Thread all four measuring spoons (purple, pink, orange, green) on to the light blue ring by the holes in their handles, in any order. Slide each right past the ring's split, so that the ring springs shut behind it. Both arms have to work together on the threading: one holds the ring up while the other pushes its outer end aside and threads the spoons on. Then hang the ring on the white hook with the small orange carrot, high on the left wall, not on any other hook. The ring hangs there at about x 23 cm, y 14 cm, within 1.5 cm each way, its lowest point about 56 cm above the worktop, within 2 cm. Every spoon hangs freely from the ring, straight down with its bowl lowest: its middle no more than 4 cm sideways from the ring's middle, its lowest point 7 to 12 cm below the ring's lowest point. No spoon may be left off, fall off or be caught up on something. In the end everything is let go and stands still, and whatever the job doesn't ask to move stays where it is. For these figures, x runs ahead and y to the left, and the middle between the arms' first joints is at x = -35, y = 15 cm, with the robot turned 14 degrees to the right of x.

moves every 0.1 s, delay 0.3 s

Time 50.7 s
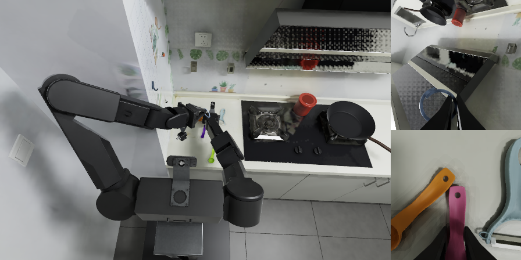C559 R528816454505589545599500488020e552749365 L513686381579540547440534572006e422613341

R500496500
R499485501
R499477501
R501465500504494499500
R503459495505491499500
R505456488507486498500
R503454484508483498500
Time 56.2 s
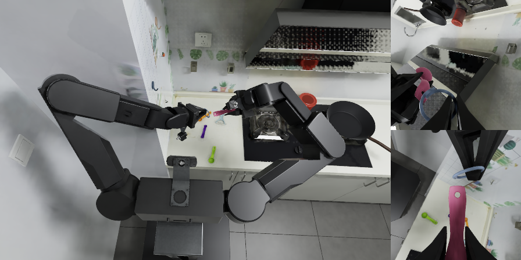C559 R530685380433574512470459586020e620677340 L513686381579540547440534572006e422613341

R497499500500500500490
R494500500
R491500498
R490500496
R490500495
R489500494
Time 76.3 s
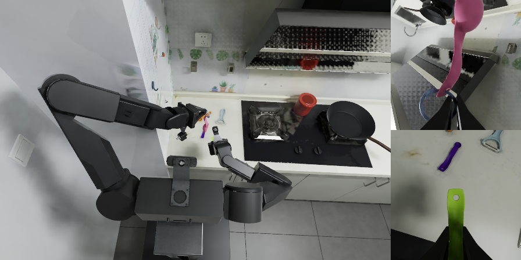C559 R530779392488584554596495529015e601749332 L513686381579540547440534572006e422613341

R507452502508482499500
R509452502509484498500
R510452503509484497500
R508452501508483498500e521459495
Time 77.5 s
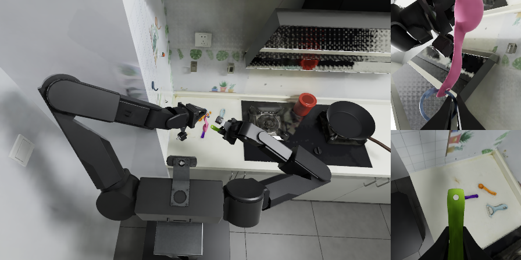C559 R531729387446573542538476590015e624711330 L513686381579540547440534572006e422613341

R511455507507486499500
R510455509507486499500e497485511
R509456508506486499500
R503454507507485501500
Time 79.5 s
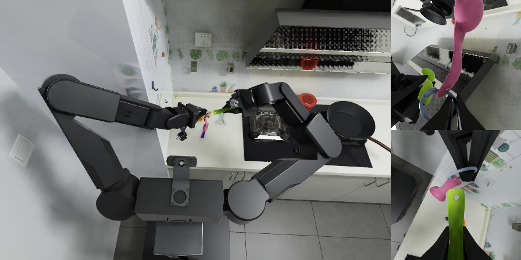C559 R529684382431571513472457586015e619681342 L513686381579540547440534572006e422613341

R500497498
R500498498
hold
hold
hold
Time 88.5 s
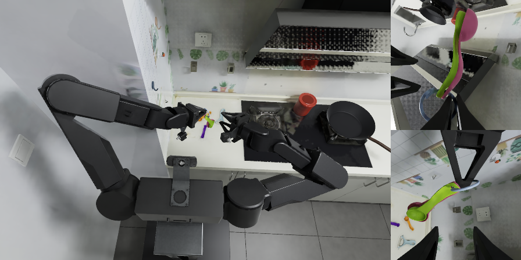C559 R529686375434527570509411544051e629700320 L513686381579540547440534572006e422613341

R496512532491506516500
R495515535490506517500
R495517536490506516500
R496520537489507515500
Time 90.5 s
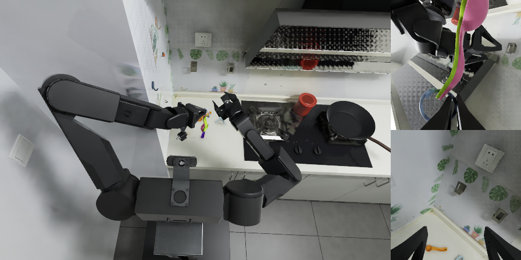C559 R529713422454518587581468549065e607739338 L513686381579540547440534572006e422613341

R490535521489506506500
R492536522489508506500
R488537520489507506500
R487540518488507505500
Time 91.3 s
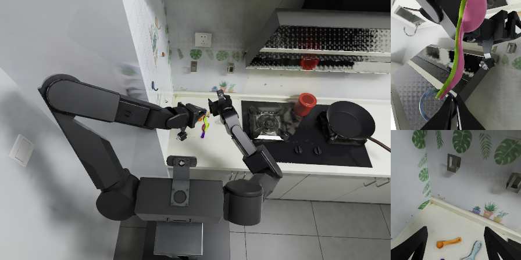C559 R527733437469531590593490535065e592749344 L513686381579540547440534572006e422613341

R485544514488507503500
R488530508492504502500
R489529507492505501500
R488534509490507501500
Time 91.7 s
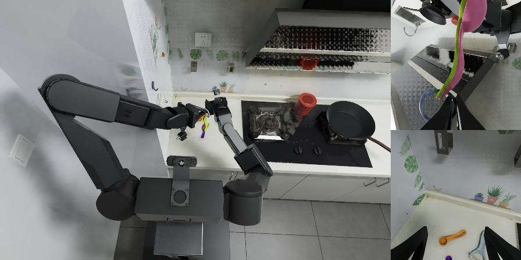C559 R524747444477541588597499525065e583753347 L513686381579540547440534572006e422613341

R481542510488507502500
R484529506492504501500
R487529505492504500500
R488534506491507500500
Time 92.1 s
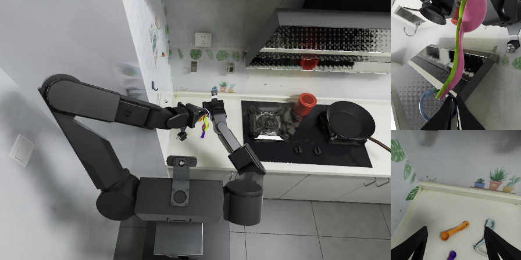C559 R521760448485552584599504515065e575756350 L513686381579540547440534572006e422613341

R480541507489507500500
R481526504493503500500
R485524504493504499500
R488530505492507499500
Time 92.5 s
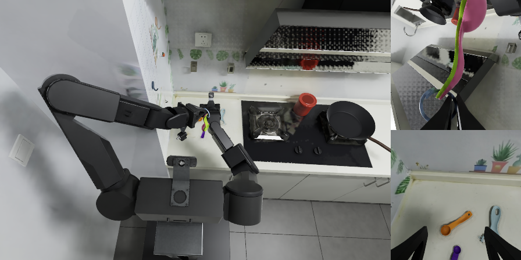C559 R519773450492561579600506505065e568757352 L513686381579540547440534572006e422613341

R479538505490507499500
R481527501492504499500
R486525501493503498500
R490525502495504498500
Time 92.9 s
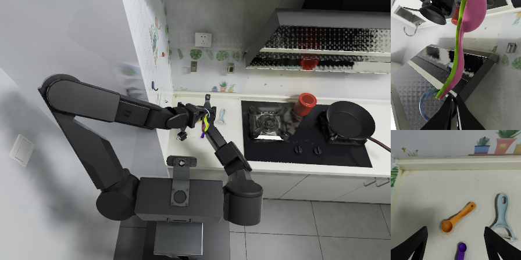C559 R517782452499568574600505497065e561758354 L513686381579540547440534572006e422613341

R485528501494504498500
R484523498494503499500
R489516500496502499500
R492512501
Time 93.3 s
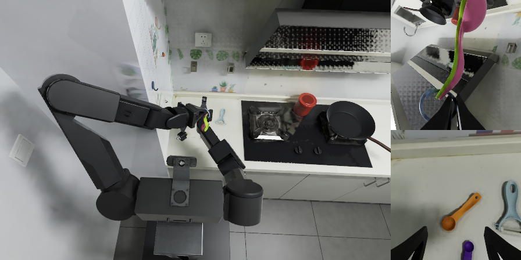C559 R513794452505574567600502490065e553757357 L513686381579540547440534572006e422613341

R491512500498501500500
R490511498
R489509499
R490508499498501501500e494495506
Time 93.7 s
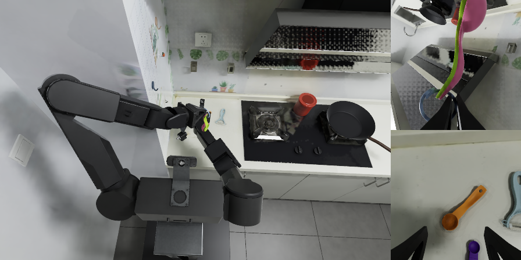C559 R513798453508575566599499488065e549757358 L513686381579540547440534572006e422613341

R491509498e494494506
R492505501
R493505500
R493504498
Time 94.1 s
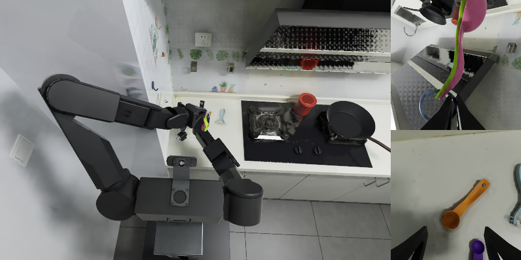C559 R512802453509576564599500486065e547756359 L513686381579540547440534572006e422613341

R490501498
R490500498
R489500499
R489500499
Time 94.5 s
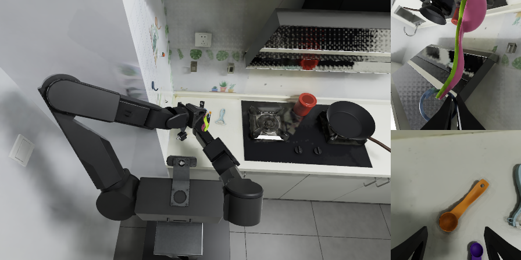C559 R513804453510576564599499486065e547756359 L513686381579540547440534572006e422613341

R491500499
R496499500
hold
hold
hold
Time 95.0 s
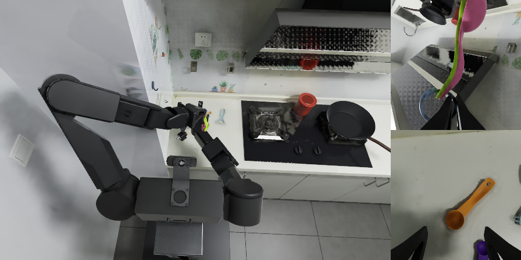C559 R510804453509576564599500487065e546756360 L513686381579540547440534572006e422613341

R500502501
R501503502
R503505504499499500500
R504506505
R506508507
R505511507
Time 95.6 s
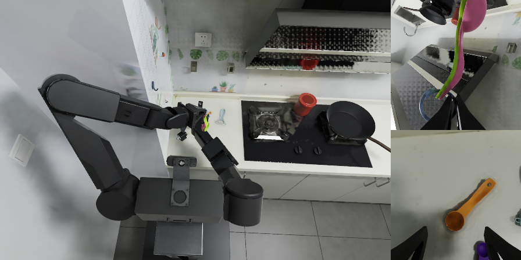C559 R510805453508577564599500488065e545755360 L513686381579540547440534572006e422613341

R504513507
R504513506
R504510504
R503510501
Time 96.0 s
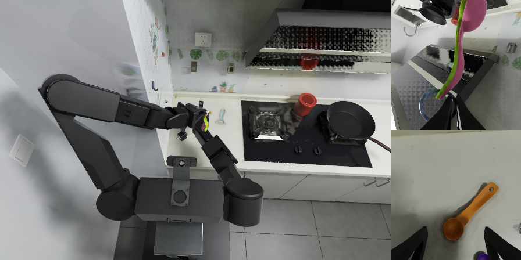C559 R511808456508576564599500489065e544753362 L513686381579540547440534572006e422613341

R502510501
R501509501e499494505
R501507500e500494505
R503505502
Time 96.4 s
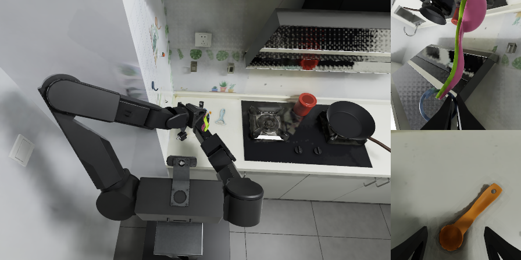C559 R512812458508577564599499488065e542751364 L513686381579540547440534572006e422613341

R503507500
R502508498
R499506499
R499503499
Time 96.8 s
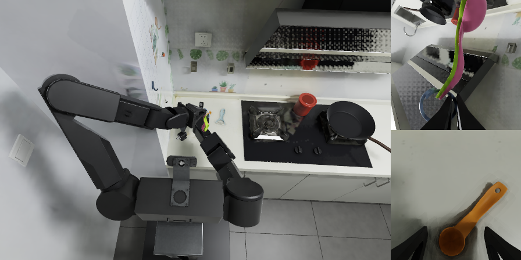C559 R512814458508577564599500488065e541749365 L513686381579540547440534572006e422613341

hold
R500500501501500501495
R500500501501500501495
R501501499500500500492
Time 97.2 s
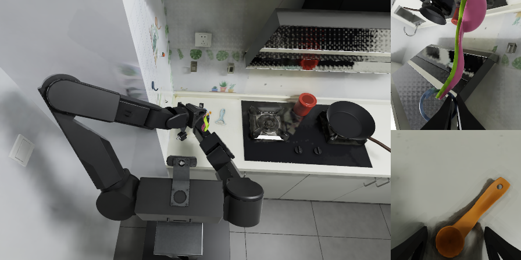C559 R512816458508577563599499488065e540749366 L513686381579540547440534572006e422613341

R501501499500500500492
R501500500500500500492
R502500500500500500492
R502501500500500500492
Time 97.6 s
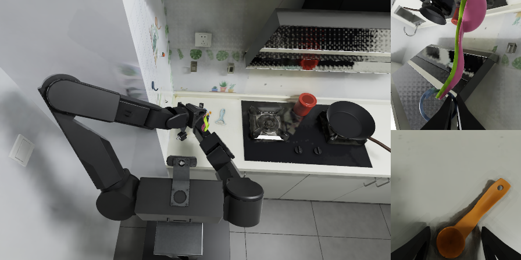C559 R512815458508577564599500488054e540749366 L513686381579540547440534572006e422613341

R502501500500500500492
R502500500500500500492
R501500500500500500492
R500499501500500500492
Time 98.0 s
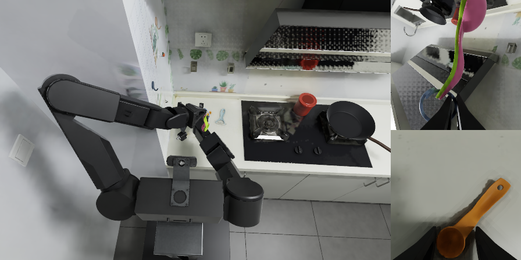C559 R512815458508577564599500488041e540749366 L513686381579540547440534572006e422613341

R500499501500500500492
R501501500500500500492
R500501499500500500492
R500500500500500500495
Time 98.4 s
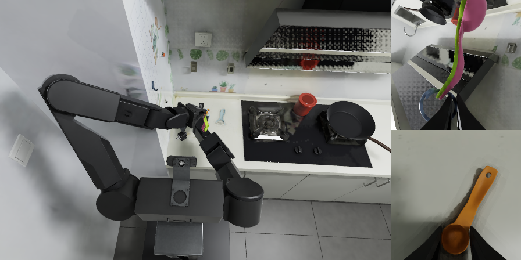C559 R512815458508577564599500488029e540749366 L513686381579540547440534572006e422613341

R500500500500500500495
R501500500500500500506
hold
hold
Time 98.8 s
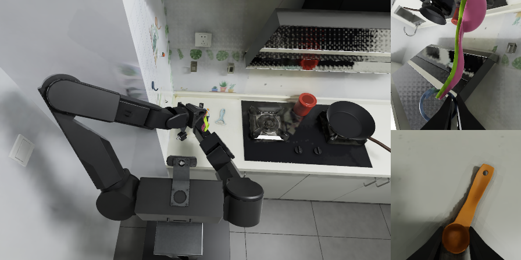C559 R512815458508577564599500488029e540749366 L513686381579540547440534572006e422613341

hold
R500497500
R499494500
R499488500
R501485499501498499500
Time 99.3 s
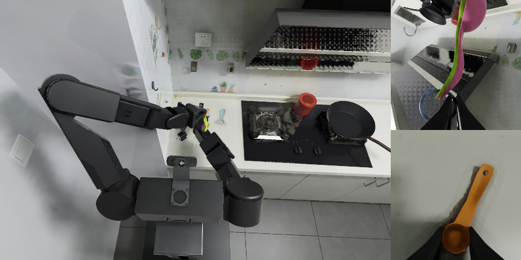C559 R511815458507577563599500488029e541749365 L513686381579540547440534572006e422613341

R500487492502493499500
R498490484501490499500
R495496474501486500500
R489496470502482500500
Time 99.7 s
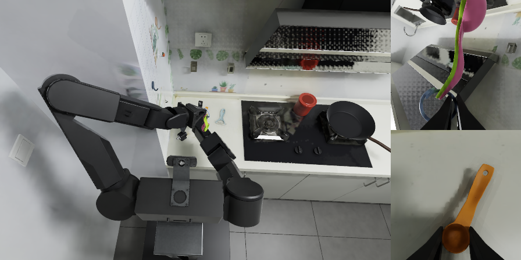C559 R510810458506577564600501490029e543750364 L513686381579540547440534572006e422613341

R488496467502481500500
R488497467502481500500
R490498470502483500500e529504488
R491500472501484500500e525501491
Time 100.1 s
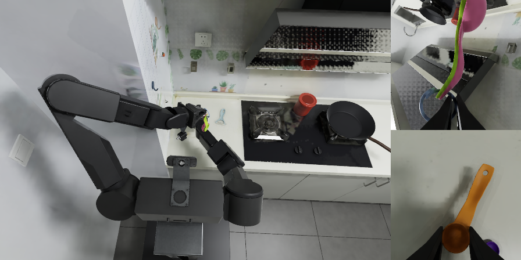C559 R506809446490577563599501514029e555757357 L513686381579540547440534572006e422613341

R494506479500488499500
R497511485500493499500
R499515490500496499500
R503516494
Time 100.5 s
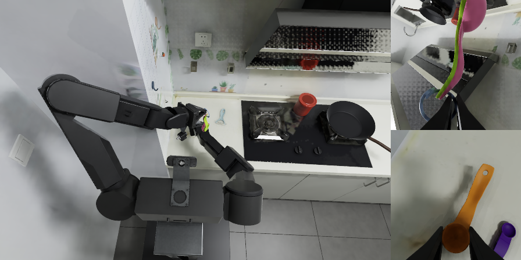C559 R501809437477576561594501534029e563759352 L513686381579540547440534572006e422613341

R506514496499500499516
R507513497498501499516
R505508496498501499511
R504503497
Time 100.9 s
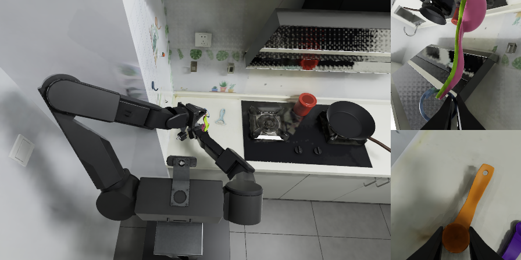C559 R499810435474575561592501538031e564759351 L513686381579540547440534572006e422613341

R502496498498501499500
R503490499498502499500
R501485503498506500500
R501484505497509500500
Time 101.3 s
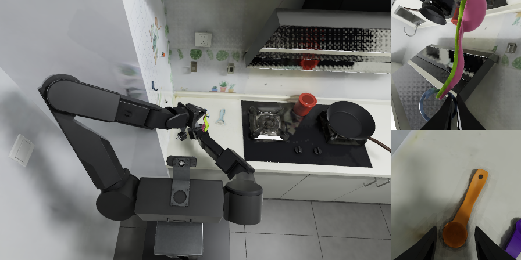C559 R501812434476577559593501537043e564760351 L513686381579540547440534572006e422613341

R499488508495512499500
R492485512494514500500
R487485513494515500500
R494491512493516499500
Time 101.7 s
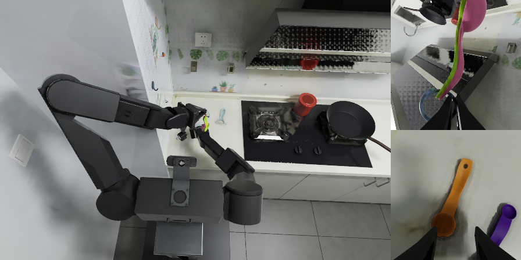C559 R505811434485581556597500526043e563759352 L513686381579540547440534572006e422613341

R499497509493514499500
R500498509494512498500
R499497507496509499500
R497497505497506499500
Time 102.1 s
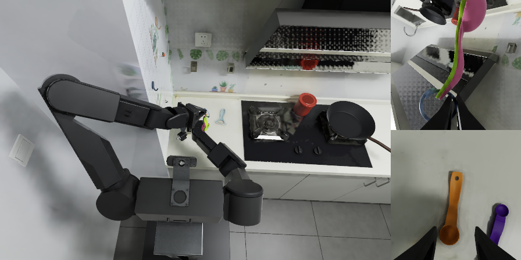C559 R503806438498587549600502501043e553756358 L513686381579540547440534572006e422613341

R498499502498503499500
R498500502
R498500501
R497499501
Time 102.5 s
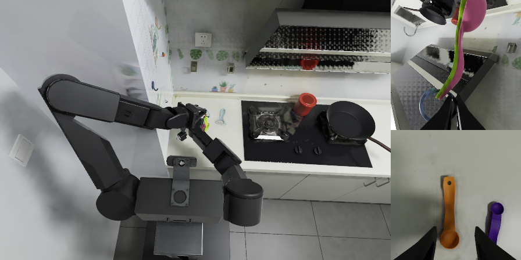C559 R503805440503589545600500492043e548754361 L513686381579540547440534572006e422613341

R497499501
R498499501
hold
hold
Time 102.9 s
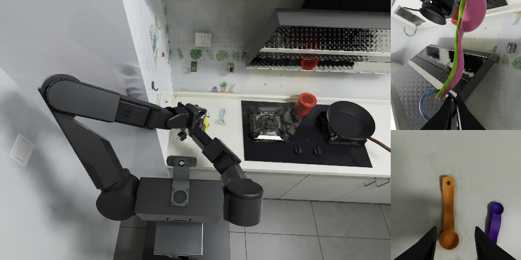C559 R503805440504589545600500492043e548754361 L513686381579540547440534572006e422613341

hold
R498501501
R497502502
R495505503500499501500
R494507504
R496510504499499500500
